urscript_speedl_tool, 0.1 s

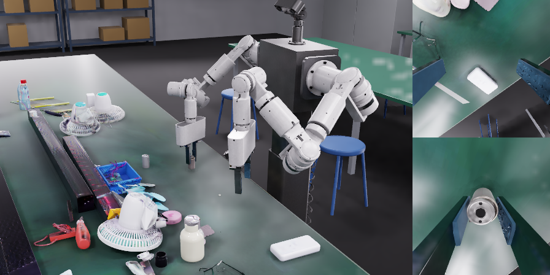R -66 831 1988, 0 100 1, 64 -1 77, 31. L 115 651 1379, 5 100 5, 34 -6 94, 94. Camera 880, 0 34 94, 100 0 0

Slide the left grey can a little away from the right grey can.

speedl(in_tool([-0.044, -0.013, 0.008, 0.00, 0.00, 0.00]), a=5) # right
rq_move(188) # right
speedl(in_tool([0.000, 0.000, 0.000, 0.00, 0.00, 0.00]), a=5) # left
rq_move(0) # left
